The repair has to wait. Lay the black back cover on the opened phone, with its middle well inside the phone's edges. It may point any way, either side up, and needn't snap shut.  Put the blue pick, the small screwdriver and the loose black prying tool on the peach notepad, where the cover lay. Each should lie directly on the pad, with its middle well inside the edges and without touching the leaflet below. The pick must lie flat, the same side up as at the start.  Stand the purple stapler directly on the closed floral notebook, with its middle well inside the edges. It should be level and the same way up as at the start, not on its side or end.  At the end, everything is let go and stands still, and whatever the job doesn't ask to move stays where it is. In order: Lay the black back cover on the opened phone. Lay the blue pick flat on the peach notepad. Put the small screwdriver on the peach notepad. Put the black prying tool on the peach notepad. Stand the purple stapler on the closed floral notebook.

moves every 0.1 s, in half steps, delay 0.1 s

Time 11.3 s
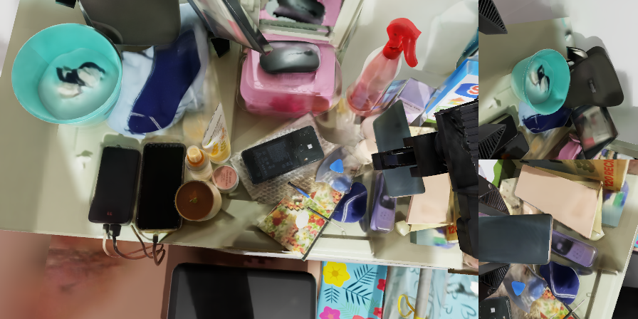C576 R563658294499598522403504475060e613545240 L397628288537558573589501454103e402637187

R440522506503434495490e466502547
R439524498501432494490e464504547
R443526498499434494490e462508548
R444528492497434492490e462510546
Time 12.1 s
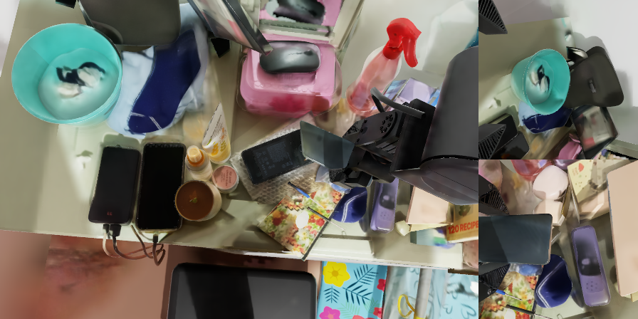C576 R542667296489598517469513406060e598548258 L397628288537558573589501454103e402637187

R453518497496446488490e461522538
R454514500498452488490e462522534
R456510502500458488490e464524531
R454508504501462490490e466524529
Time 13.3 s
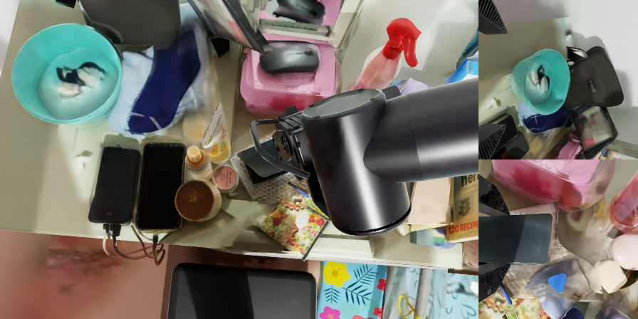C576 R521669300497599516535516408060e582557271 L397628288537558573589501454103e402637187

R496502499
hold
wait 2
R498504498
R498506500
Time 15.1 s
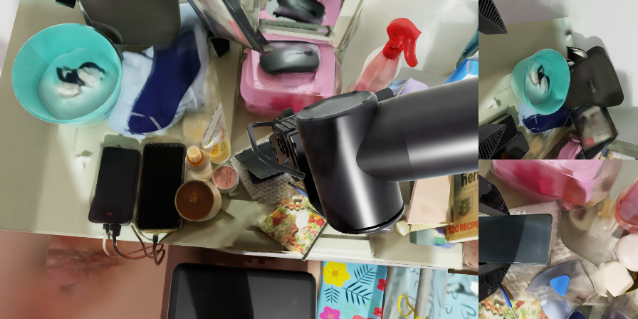C576 R521672300497599516536516408061e581559272 L397628288537558573589501454103e402637187

R502500500500500500510
hold
hold
hold
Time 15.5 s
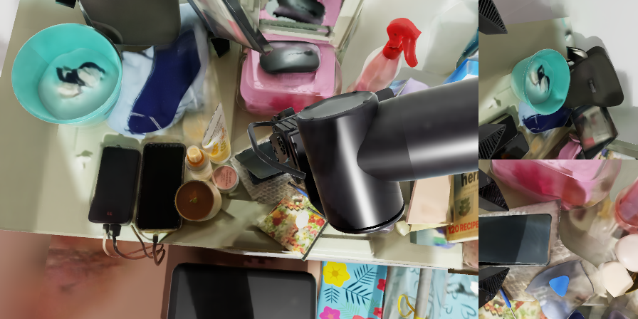C576 R521672300497599515536516408071e581559272 L397628288537558573589501454103e402637187

hold
R500488500
R500476500
R498468502
R498474502
R498486500501546506500
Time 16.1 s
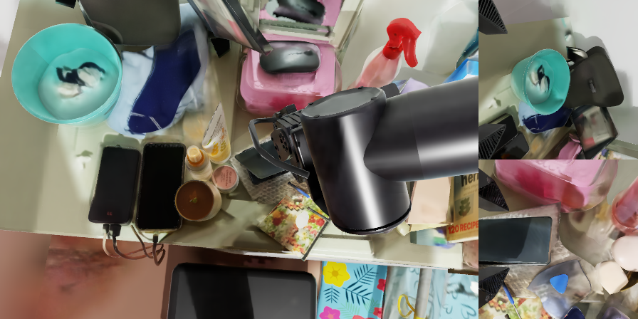C576 R521668300497599515536516408071e582558272 L397628288537558573589501454103e402637187

R500496498498590514500
R488502498495606521500
R490502499495614521500
R496500503496580513500
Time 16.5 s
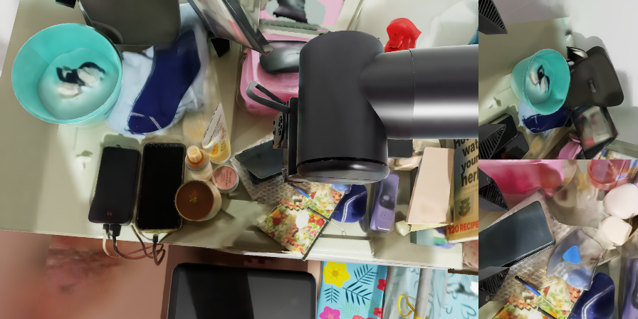C576 R521667299496599516486516402071e582567274 L397628288537558573589501454103e402637187

R505498509499550504500e502490498
R508498515502514500500
R503498504
hold
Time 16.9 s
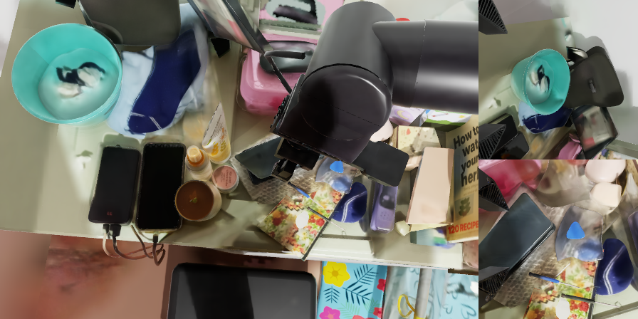C576 R521667300497599516459514410071e583567274 L397628288537558573589501454103e402637187

hold
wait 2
R527506494496500499500e517502494
R592518477487500494500e559510477
R644528461480502491500e589516461
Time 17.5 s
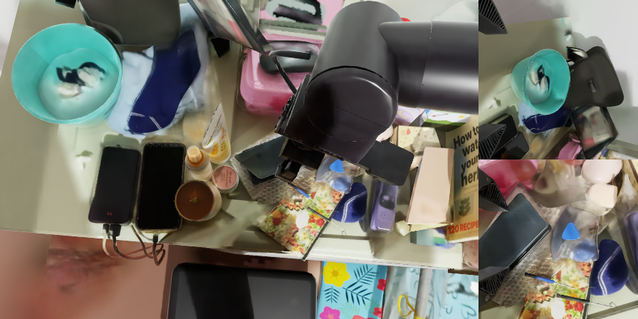C576 R528668298499599513460511409071e587568272 L397628288537558573589501454103e402637187

R626526460483504492500e578516463
R559512475492504497500e538508481
R511504490
R499502496
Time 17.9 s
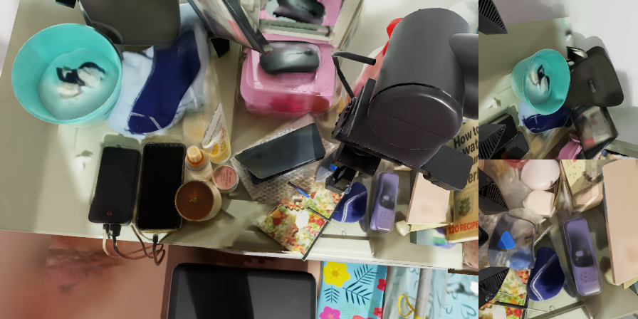C576 R544670293502600505458505409071e597569267 L397628288537558573589501454103e402637187

hold
hold
R502506500500500498464
R502508500499500496464
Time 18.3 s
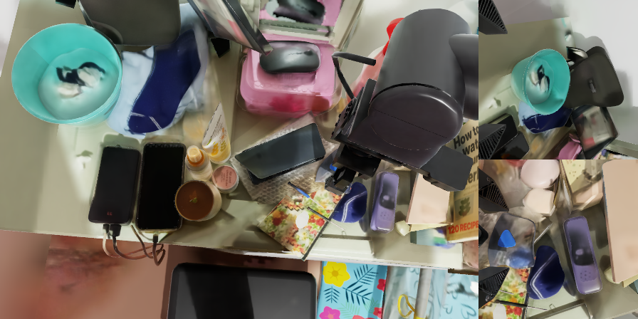C576 R544671293502600505458506409063e597569267 L397628288537558573589501454103e402637187

R500508500499502496472
R500508500499502496489e479478507
R502508502e482476504
R505506503
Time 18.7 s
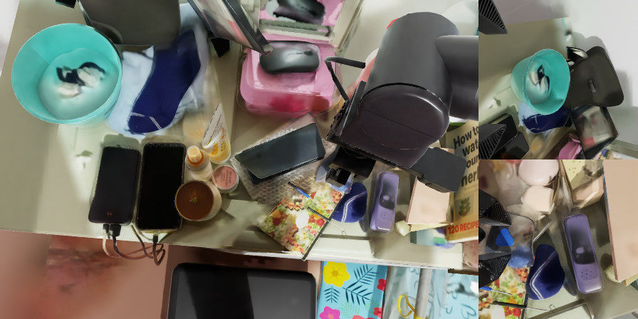C576 R544672293504600505458506410035e595568268 L397628288537558573589501454103e402637187

R502506502
R500508500
R500508500
R500506498e492490501
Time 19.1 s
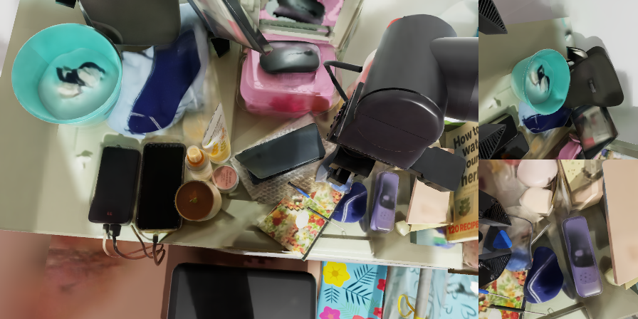C576 R544673294505600505458507410035e594567268 L397628288537558573589501454103e402637187

Re492488501
hold
hold
hold
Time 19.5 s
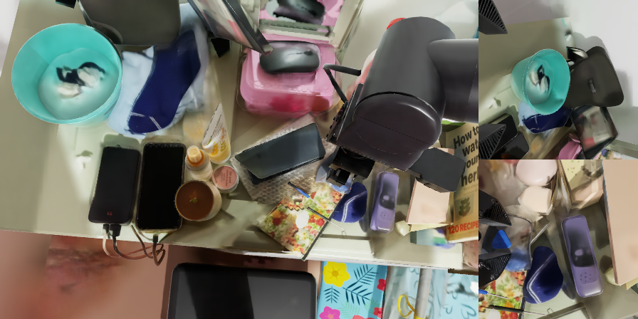C576 R544674294505600505458506410035e594565268 L397628288537558573589501454103e402637187

hold
R500500500500500500483
R500500500500500500483
R500500500500500500487
R500500502500500500494
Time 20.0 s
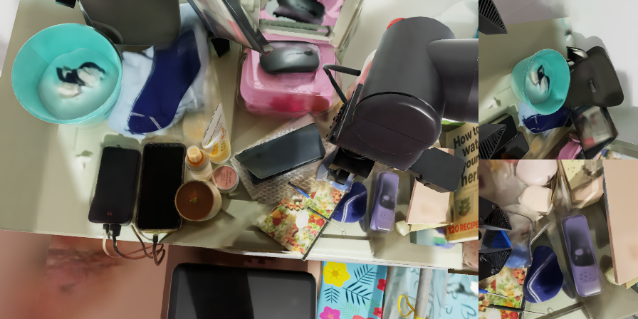C576 R544674293505600505458506410024e594565268 L397628288537558573589501454103e402637187

R500500502500500500494
R500500500500500500495
R502488500500500500505
R502476500
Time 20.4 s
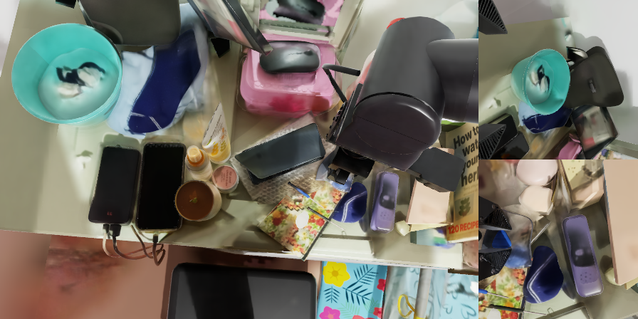C576 R544673293505600505458506410024e594565268 L397628288537558573589501454103e402637187

R500476502
R498486502
R498496500e494488501
Re494490501
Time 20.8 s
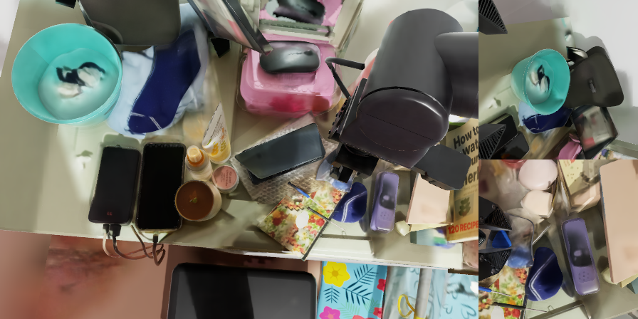C576 R544671294505600505458506410024e594563268 L397628288537558573589501454103e402637187

hold
hold
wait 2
R523492505500506498500e509490491
R585476516499518496500e540472466
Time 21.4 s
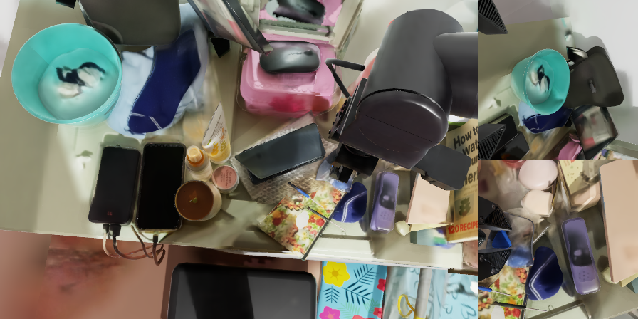C576 R545670294505600505457506410024e595561266 L397628288537558573589501454103e402637187

R656456520499532494500e577454431
R689444508500544498500e597452401
R676446485499546504500e597464387
R636458473497540510500e579480398
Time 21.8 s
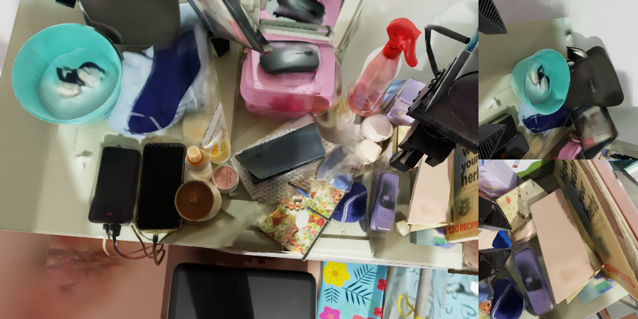C576 R574662295507600501438505422024e607555254 L397628288537558573589501454103e402637187

R578474477499526508500e549492430
R531488490501512504500e520498469
R506496497
hold
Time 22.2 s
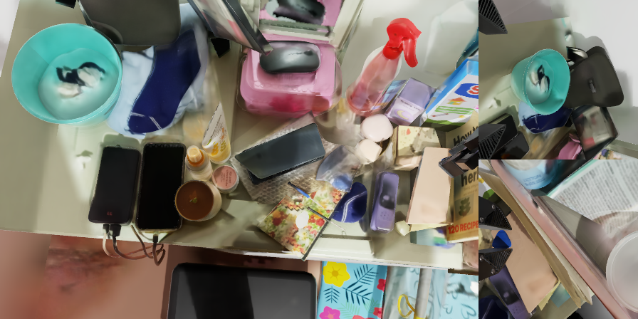C576 R588658291502600499427501432024e617553242 L397628288537558573589501454103e402637187

hold
hold
R502510500
R502516500
R502520498
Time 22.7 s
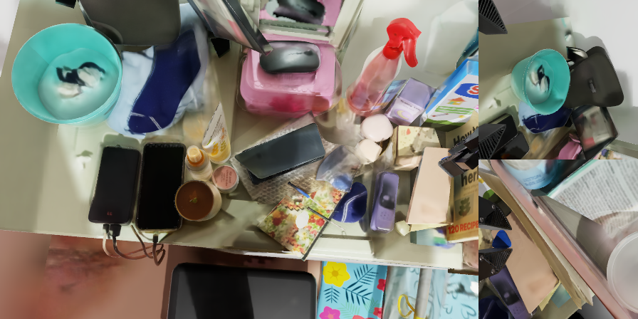C576 R588659291502600500427501432024e617553242 L397628288537558573589501454103e402637187

R502518498
R502518498
R502514500e493492505
R502512498e493492505
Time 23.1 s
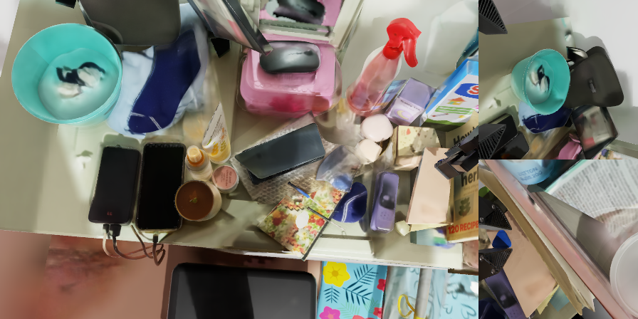C576 R588662291502600499426501432024e617554242 L397628288537558573589501454103e402637187

R504510497
R502510500
R502510500
R502510500
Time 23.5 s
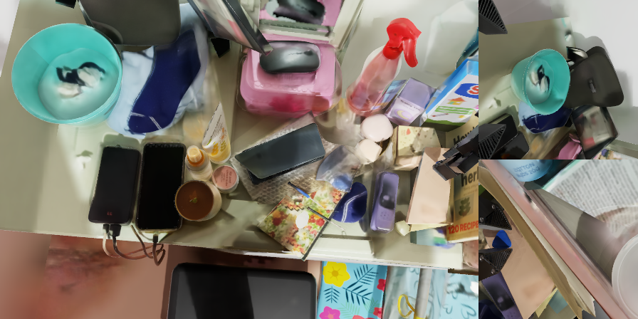C576 R588664291502600499426501432024e616553243 L397628288537558573589501454103e402637187

R502510500
R502510500
R502510500
R502508500
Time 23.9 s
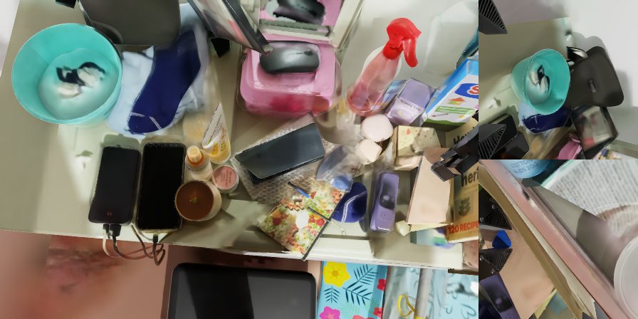C576 R588665291502600499427501432024e616554243 L397628288537558573589501454103e402637187

R502508500
R502510500
R502510500
R502510500
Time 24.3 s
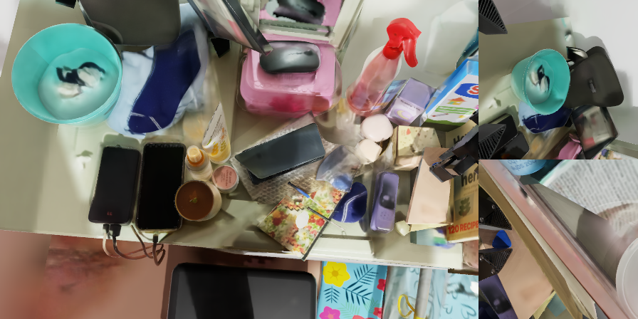C576 R588667291502600499427501432024e616555244 L397628288537558573589501454103e402637187

R502508502
R502506502
R502504500
hold
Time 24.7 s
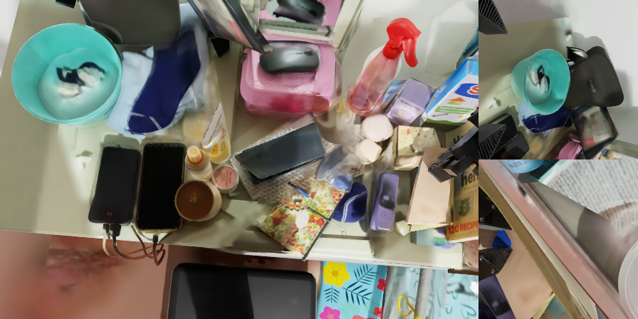C576 R588668291502600499426501432024e616555244 L397628288537558573589501454103e402637187

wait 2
R500502500500500500514
R500500500500500500509
R502500500500500500507
hold
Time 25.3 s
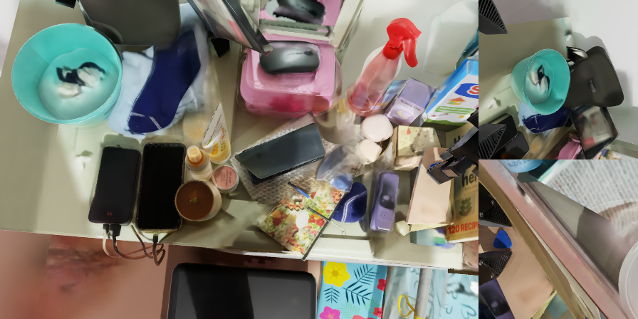C576 R588668291502600499426501432032e616555244 L397628288537558573589501454103e402637187

hold
hold
R500488500
R500476500
R500476502
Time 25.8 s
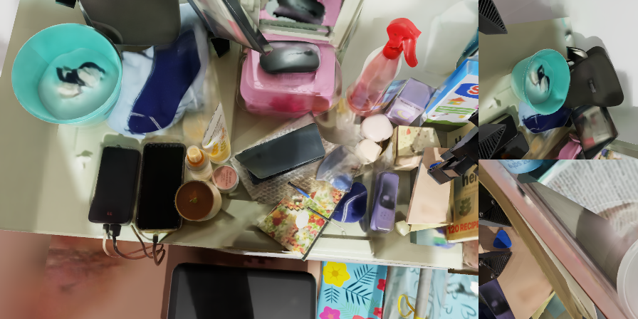C576 R588667291502600499426501432032e616555244 L397628288537558573589501454103e402637187

R501486504
R500496502
hold
hold
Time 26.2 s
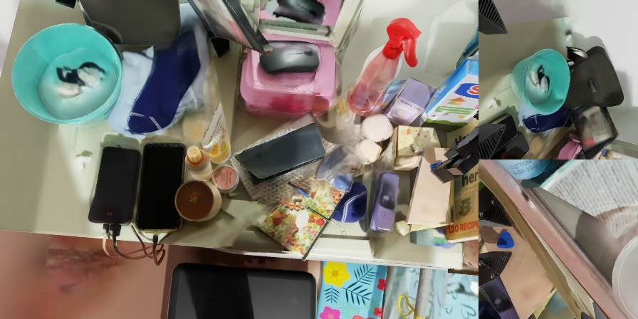C576 R588665291502600499426501432032e616553244 L397628288537558573589501454103e402637187

R490498503502498500500e495496507
R463500511504494499500e481492521
R426504521506488499500e463488542
R390510522506486499500e446490560
R364514511506484499500e429492571
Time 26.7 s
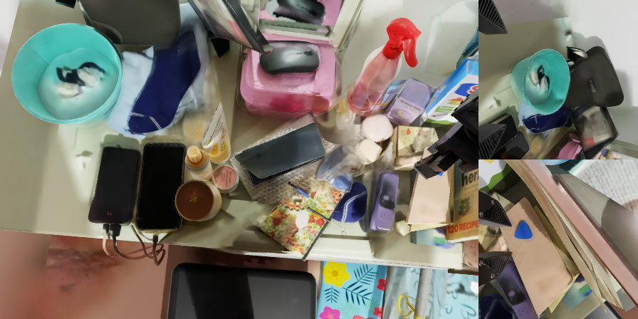C576 R575665294502600503430504428032e609552250 L397628288537558573589501454103e402637187

R348520499506484499500e419496572
R340524480504484499500e411502571
R345526463502486500500e408510565
R360524451500490500500e411516557
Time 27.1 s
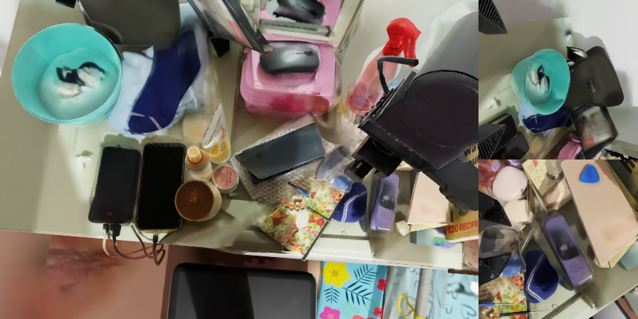C576 R548668293502600507436507423032e595552262 L397628288537558573589501454103e402637187

R383522446498492498500e422518545
R414518451497494496500e436518533
R449510467e460512520
R478504485e485504508
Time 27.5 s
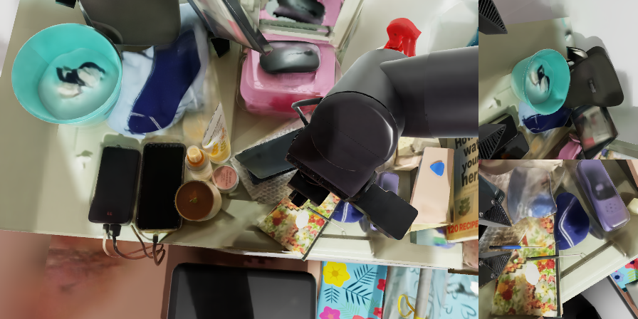C576 R527672283504600506440507421032e581554270 L397628288537558573589501454103e402637187

R491502495
R496502499
hold
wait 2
R498502500500500500485
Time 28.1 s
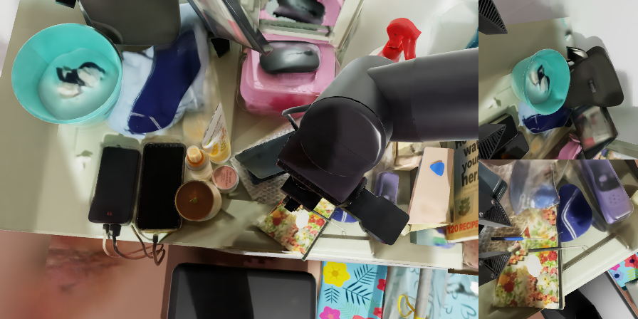C576 R526672282504600506440507420032e580555271 L397628288537558573589501454103e402637187

R500506500500500502485
R502508502500500502489
R504508499
R502508500
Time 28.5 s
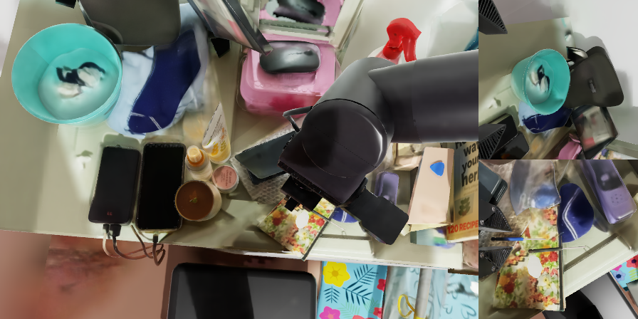C576 R526674283503600507440507420019e580556271 L397628288537558573589501454103e402637187

R502506500e510520503
R502506500e511522505
R500508500
R500508500
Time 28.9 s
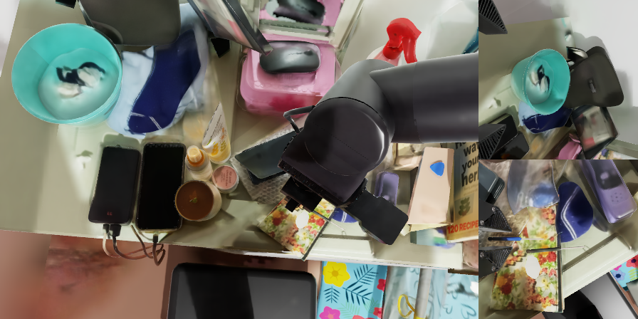C576 R526675283503600506440507420019e582559272 L397628288537558573589501454103e402637187

R500508502
R502508502
R502508502
R502508500
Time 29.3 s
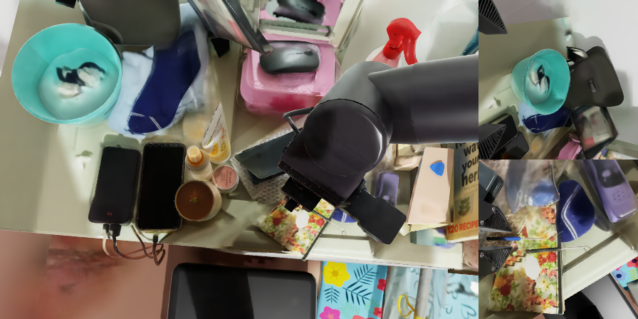C576 R526676283503600506440507420019e582560272 L397628288537558573589501454103e402637187

R502506500e507516503
R502504500e506514501
hold
hold
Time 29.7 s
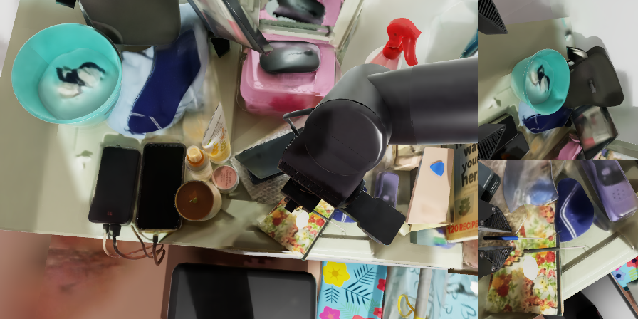C576 R526677282503600506440507420019e582562273 L397628288537558573589501454103e402637187

hold
R500500502500502500481
R500500502500502500481
R500500498500500500488
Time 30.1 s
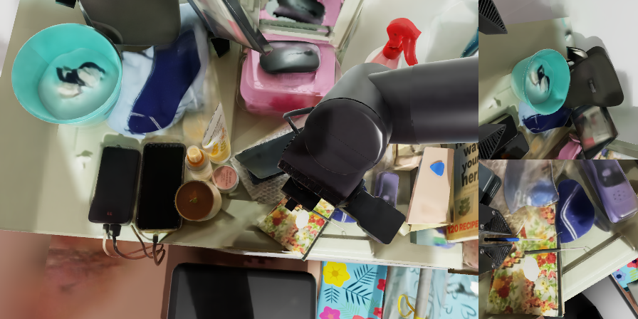C576 R526677283503600507440507421008e582562273 L397628288537558573589501454103e402637187

hold
hold
hold
R500488500
R500476500
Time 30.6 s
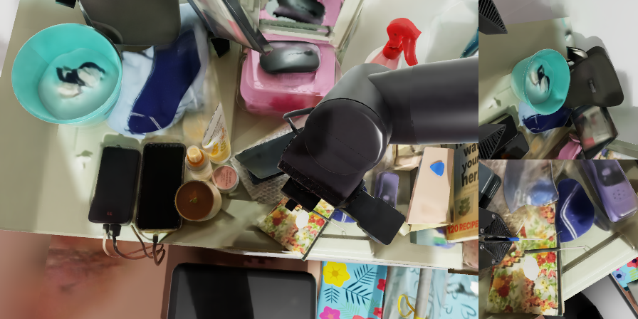C576 R526677282503600506440507421004e582561272 L397628288537558573589501454103e402637187

R501468504
R501466504
R501470504
R499482504
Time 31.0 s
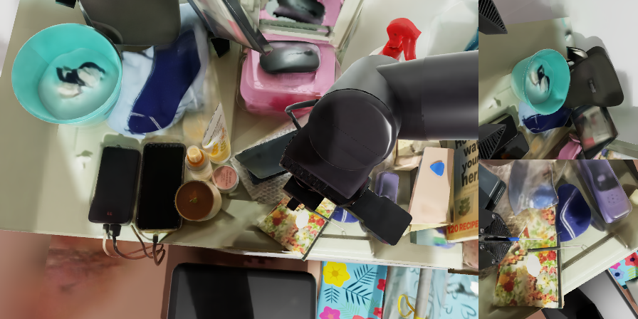C576 R526671282503600506439507421004e583558271 L397628288537558573589501454103e402637187

R499494504
hold
hold
R516496510e509494495
R559492528502504500496e537486479
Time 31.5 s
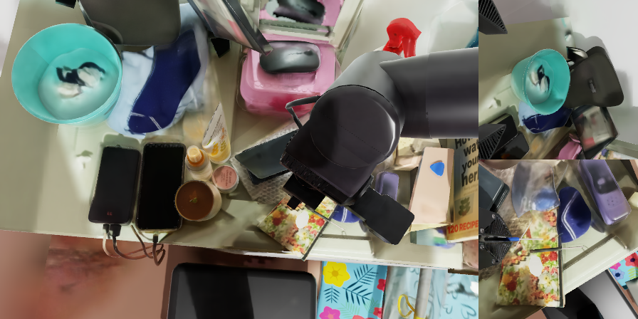C576 R527670283503600506440507420004e586556269 L397628288537558573589501454103e402637187

R615486544502510500496e572476455
R663482542500514498496e598472434
R686478526498518498496e607478416
R684480502494520501496e606488406
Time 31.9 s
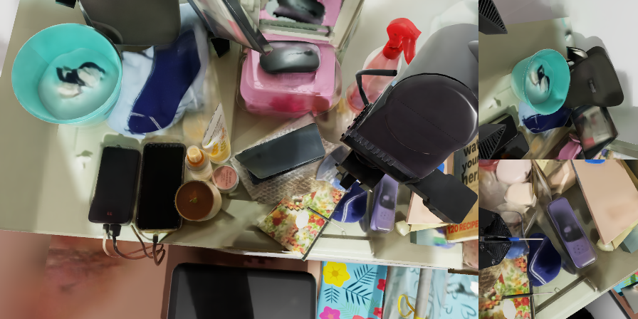C576 R556667290504600505434507425004e600553259 L397628288537558573589501454103e402637187

R663484481492520503496e592498408
R623490470492518503496e570506421
R573494476494512503496e542506452
R529496488498506500496e515502480
